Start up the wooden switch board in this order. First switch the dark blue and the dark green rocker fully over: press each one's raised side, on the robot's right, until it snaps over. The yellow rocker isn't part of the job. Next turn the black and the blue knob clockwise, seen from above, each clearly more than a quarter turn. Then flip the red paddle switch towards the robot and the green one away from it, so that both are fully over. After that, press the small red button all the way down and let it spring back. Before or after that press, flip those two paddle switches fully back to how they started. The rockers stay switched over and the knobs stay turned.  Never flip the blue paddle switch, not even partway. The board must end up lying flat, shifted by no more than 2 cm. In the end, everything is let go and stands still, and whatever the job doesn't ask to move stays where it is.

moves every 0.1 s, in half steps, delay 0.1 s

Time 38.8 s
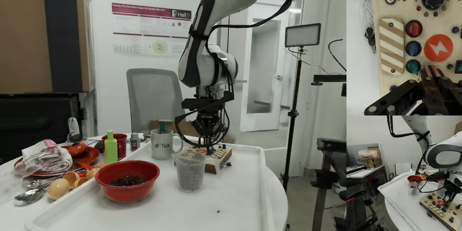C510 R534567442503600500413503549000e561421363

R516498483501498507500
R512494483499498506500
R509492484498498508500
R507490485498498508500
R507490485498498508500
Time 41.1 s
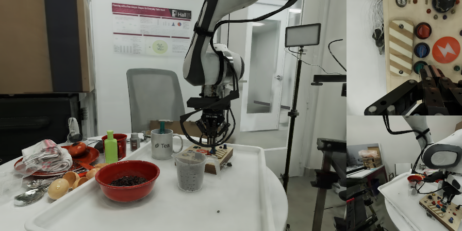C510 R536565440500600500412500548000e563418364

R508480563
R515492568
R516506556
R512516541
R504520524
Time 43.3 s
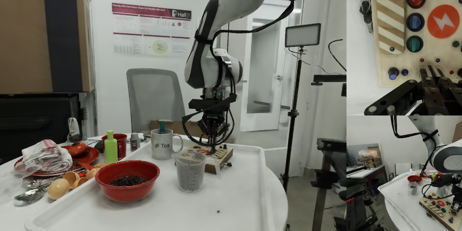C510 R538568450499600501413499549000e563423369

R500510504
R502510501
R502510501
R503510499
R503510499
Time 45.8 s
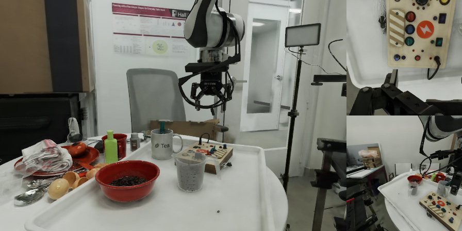C510 R535536444501600501412500548084e571401356

R507480479
R507486485
R503494493
hold
R500506504
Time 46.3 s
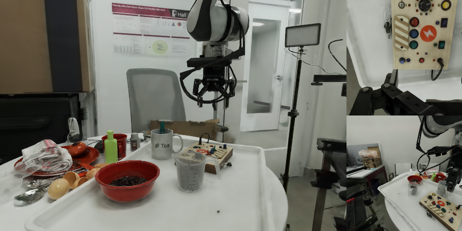C510 R536533441500600500413500549084e573398354

R497506505
R497506505
R497506505
R497506505
R497506505
R497506507
R497504507
R495504506
R495502506
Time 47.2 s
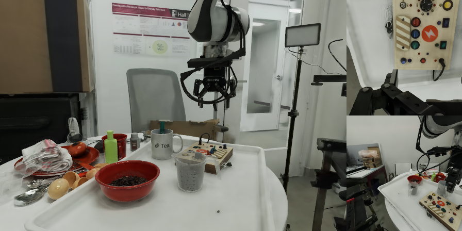C510 R536534441500600500413500549084e572398354

R496500505
hold
hold
hold
hold
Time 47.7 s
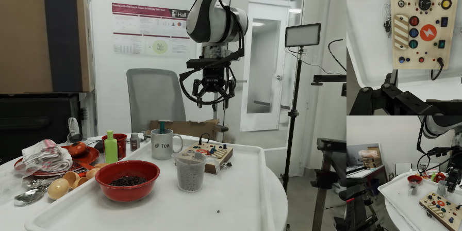C510 R535534442500600500413500549084e572399354

hold
hold
hold
hold
hold
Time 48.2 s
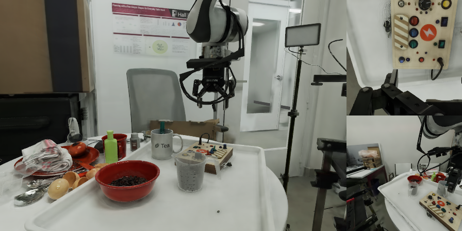C510 R536534442500600500413500549084e572399354

hold
hold
hold
hold
hold
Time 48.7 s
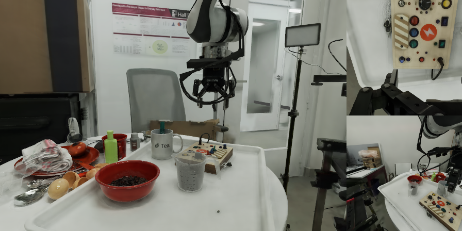C510 R536534442501600500413500549084e572399354

done
